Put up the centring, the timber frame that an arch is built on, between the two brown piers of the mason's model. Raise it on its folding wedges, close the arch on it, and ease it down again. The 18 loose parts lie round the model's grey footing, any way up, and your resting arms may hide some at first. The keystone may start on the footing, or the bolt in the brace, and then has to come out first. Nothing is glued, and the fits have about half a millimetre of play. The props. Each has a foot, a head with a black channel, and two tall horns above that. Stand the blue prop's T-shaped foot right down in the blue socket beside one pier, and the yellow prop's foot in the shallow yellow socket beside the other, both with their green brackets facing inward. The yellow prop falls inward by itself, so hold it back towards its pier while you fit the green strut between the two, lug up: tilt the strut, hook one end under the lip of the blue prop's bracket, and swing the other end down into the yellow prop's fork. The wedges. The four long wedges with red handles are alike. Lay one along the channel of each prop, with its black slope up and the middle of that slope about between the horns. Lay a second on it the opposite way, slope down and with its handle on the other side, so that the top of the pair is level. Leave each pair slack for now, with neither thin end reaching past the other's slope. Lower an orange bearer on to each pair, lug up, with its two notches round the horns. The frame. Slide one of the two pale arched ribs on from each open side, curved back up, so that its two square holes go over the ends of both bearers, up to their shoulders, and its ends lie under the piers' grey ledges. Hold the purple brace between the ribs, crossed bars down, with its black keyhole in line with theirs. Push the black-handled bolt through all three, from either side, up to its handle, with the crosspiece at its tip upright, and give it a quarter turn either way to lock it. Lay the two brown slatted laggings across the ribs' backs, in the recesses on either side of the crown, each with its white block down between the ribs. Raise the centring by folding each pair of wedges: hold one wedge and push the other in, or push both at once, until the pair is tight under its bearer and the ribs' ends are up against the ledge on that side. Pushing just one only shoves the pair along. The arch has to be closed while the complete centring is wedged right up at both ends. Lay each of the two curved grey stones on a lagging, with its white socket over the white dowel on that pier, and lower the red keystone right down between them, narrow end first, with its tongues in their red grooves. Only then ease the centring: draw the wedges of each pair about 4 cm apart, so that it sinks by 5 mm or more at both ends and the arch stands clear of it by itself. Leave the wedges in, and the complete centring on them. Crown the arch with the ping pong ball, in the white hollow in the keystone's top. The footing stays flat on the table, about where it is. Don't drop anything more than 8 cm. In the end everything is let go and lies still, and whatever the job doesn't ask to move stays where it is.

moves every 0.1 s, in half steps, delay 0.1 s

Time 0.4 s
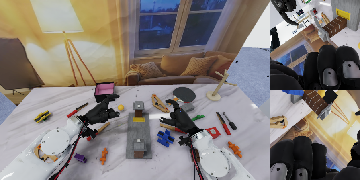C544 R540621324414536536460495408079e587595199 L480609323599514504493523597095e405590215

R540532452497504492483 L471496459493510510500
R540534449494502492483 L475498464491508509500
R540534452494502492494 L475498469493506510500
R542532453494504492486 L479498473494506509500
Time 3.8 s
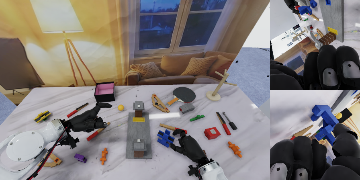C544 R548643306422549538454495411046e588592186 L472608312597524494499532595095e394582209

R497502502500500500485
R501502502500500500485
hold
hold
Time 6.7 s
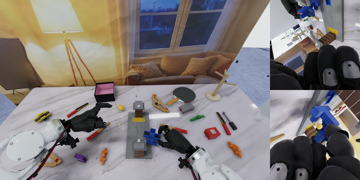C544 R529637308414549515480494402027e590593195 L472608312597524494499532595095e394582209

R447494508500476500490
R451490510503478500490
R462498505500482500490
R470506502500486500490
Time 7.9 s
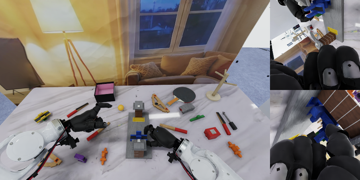C544 R515639307413550494504495400027e587596207 L472608312597524494499532595095e394582209

R499508491
R499504496
hold
hold
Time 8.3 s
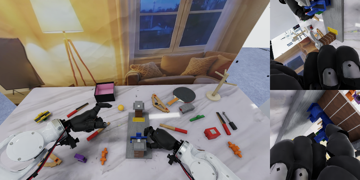C544 R515640306413550494504494400027e587596206 L472608312597524494499532595095e394582209

hold
R500500500
R504500502
R503502500
R502504499
R502506499
R502508499
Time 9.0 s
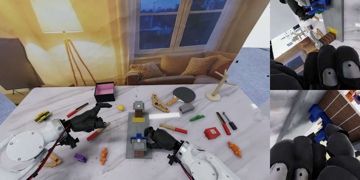C544 R515640306413549494504495400027e587596206 L472608312597524494499532595095e394582209

R500512500
R499516498
R500516497
R500500500500500500490
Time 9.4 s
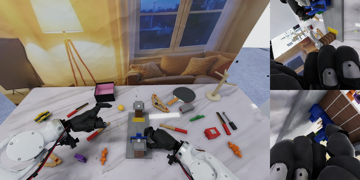C544 R515641306413548495504496400027e586596206 L472608312597524494499532595095e394582209

hold
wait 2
R499498496
R500494493497500500490
R501494494
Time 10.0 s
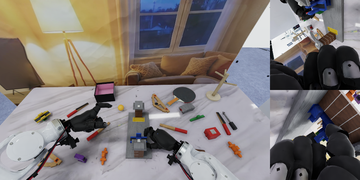C544 R514641306413549494504494400027e586596206 L472608312597524494499532595095e394582209

R500494500
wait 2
R501496502
R501494502
R501498502
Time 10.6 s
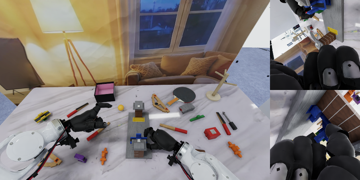C544 R514640305413549494504494400026e587596206 L472608312597524494499532595095e394582209

R501502502
R501506502
R500506503
R500508503
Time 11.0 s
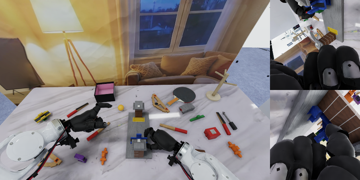C544 R515641306413549494504494400026e587596206 L472608312597524494499532595095e394582209

R500510500
R500508500
R500506500
hold
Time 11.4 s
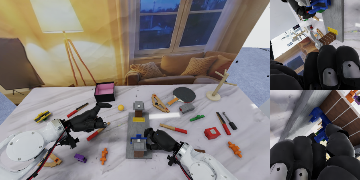C544 R515642306413548494504495400026e586596206 L472608312597524494499532595095e394582209

hold
hold
R500502500498500501514
R500500500498500501505
hold
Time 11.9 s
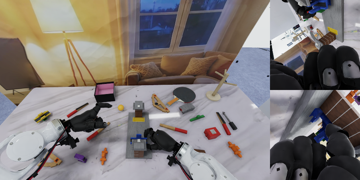C544 R515642306413548494504494400027e586596206 L472608312597524494499532595095e394582209

hold
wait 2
R500500500500500500510
R500500500500500500510
R500500500500500500505
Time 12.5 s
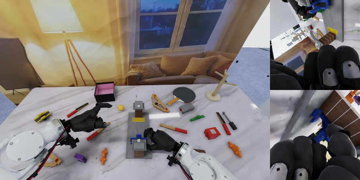C544 R515642306412548494504494400032e586596206 L472608312597524494499532595095e394582209

hold
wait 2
R508496501
R516492501
R524486503
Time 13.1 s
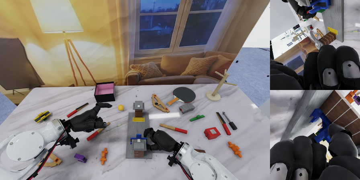C544 R515642306412548493504494400034e586596206 L472608312597524494499532595095e394582209

R524486503
R517490503
R513492501
R514492500
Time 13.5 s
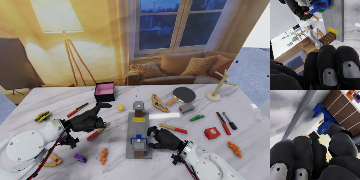C544 R519640306412548493504494400034e589595206 L472608312597524494499532595095e394582209

R516492501
R513490501
R513490501
R516492501
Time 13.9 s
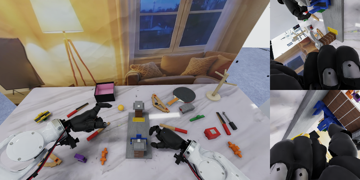C544 R522638306412548493504494400034e590594206 L472608312597524494499532595095e394582209

R510496500
R504498499
hold
hold
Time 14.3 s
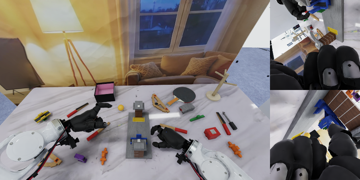C544 R523638306412548494504494400034e592593206 L472608312597524494499532595095e394581209

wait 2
R514480512505498494500 L473508504504494509500
R528462522508494487500 L446514511508486519500
R540448533510494483500 L435518512509484523500
R543444536512492482500 L437518508508484521500
R538450532510492483500 L444516508506486518500
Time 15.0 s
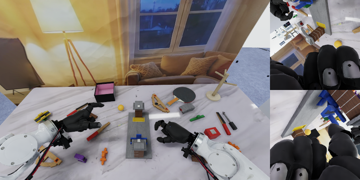C544 R529631310418556492508498400034e596590208 L462610314593536504486525596095e391578206

R538450532510494483500 L443516509507486520495
R539448531510494483500 L435516512508484521495
R532454528508494487500 L447516508507486517500
R527462525507494490500 L447516508507486517494
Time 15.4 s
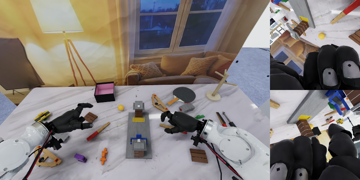C544 R537621316425566492513503401034e602585212 L449613316586548516473517595091e388574202

R525466521507494490500 L438518510508484521493
R523472518506498491500 L444516508506486518500
R519476516506498491500 L447516508507486517494
R515478514504496492500 L436518511509484520494
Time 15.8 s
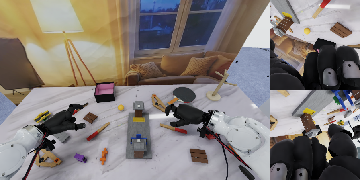C544 R542615319430571492517506402034e605582215 L438616319577558528461507592082e386572200

R512480514504498495500 L444518508506486518500
R509490509 L444518508506484518493
R504498502 L436518511508482521493
L445518509507486517500
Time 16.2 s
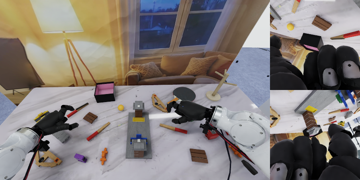C544 R543612321432573493518507402034e606581217 L426619321564566540451495587071e386571198

L445518509507486517494
L436520511508482521493
L447520508504486517500
L447518508506486515494
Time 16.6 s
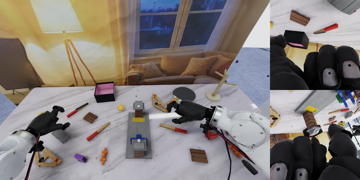C544 R543612321432573493518507402034e606581217 L414622323549571550443483581063e386571197

L436518514509484520494
L448518510507486517500
L448518510507484517493
L438518512509482520493
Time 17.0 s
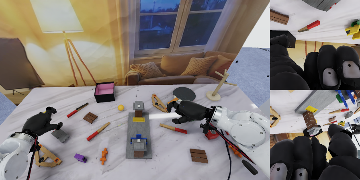C544 R543612321432573493518507402034e606581217 L402625326534573559438470573055e387573198

L447518508506486515500
L448518510506486515495
L438520512508484521494
L446520511507486517500
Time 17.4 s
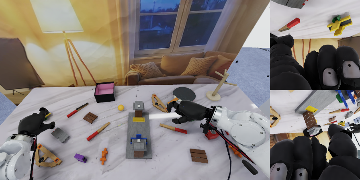C544 R544612321432573493518507402034e606581217 L390628328517573566436457564045e390577200

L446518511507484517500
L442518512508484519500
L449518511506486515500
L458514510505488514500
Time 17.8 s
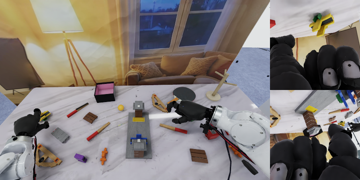C544 R544612321432573493518507402034e606581217 L379631330500570571436445554044e393581204

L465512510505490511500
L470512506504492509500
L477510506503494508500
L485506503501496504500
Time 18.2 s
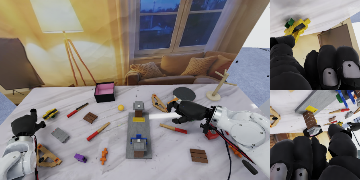C544 R544612321432573493518507402034e606581217 L371633332489567573438437548044e396584208

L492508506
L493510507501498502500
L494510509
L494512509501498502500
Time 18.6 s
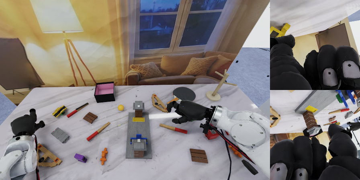C544 R544612321432573493518507402034e606581217 L369634333487567573438437546044e398585210

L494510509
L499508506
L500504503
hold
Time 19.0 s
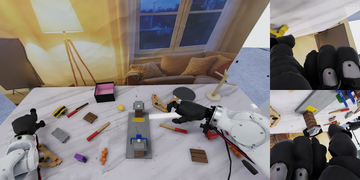C544 R544612321432573493518507402034e606581217 L368636335486566574438436545044e399586212

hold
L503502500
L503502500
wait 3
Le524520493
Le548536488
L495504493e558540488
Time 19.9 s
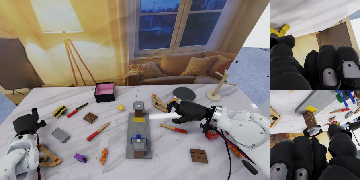C544 R544612321432573493518507402034e606581217 L369636336486566574440435547044e403589212

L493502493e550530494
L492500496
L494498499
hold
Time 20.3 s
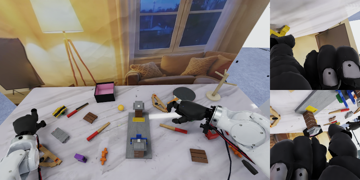C544 R544612321432573493518507402034e606581217 L368636335486566574438436546044e410594211

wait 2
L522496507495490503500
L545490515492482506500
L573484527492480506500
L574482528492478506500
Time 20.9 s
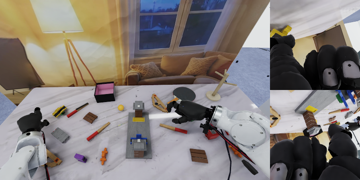C544 R544612321432573493518507402034e606581217 L373636336476569568436436543044e413595212

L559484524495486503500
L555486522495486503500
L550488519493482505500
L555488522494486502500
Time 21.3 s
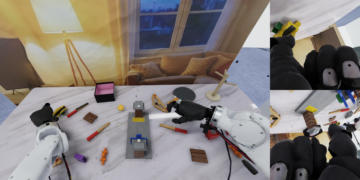C544 R544612321432573493518507402034e606581217 L384633340464572560433435537044e419597218

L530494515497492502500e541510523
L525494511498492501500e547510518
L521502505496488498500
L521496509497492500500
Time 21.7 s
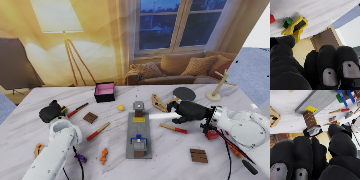C544 R544612321432573493518507402034e606581217 L392632343458573554431435534044e427598224

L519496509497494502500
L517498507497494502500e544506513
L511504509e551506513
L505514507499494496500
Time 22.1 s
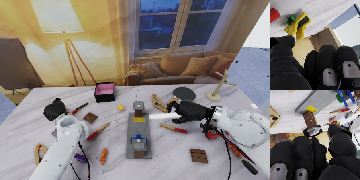C544 R544612321432573493518507402034e606581217 L395631345455573551432435533044e433598228

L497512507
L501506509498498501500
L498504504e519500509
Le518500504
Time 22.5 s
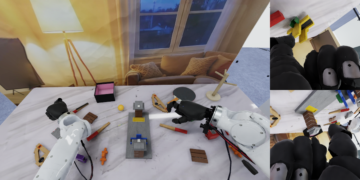C544 R544612321432573493518507402034e606581217 L395633346454573550431435532044e436598230

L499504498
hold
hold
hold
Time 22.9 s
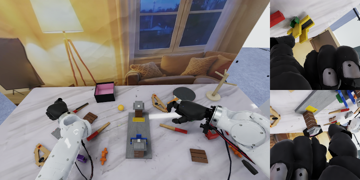C544 R544612321432573493518507402034e606581217 L395633346454574549431435532044e438598232

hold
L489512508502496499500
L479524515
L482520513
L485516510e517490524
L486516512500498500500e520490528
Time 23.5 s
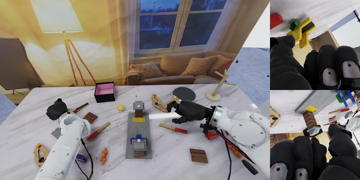C544 R544612321432573493518507402034e606581217 L392636349453573549431435531044e439597235

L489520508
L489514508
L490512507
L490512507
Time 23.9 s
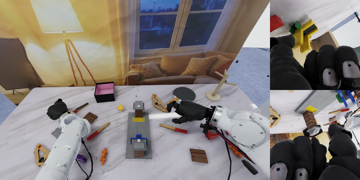C544 R544612321432573493518507402034e606581217 L390639351453573549430435530044e441595239

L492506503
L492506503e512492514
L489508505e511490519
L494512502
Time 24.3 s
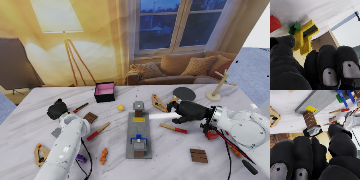C544 R544612321432573493518507402034e606581217 L389641352452573549431434530044e442593242

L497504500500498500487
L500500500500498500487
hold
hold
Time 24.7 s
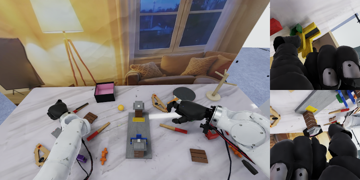C544 R544612321432573493518507402034e606581217 L389642352452573549430435530030e443592244

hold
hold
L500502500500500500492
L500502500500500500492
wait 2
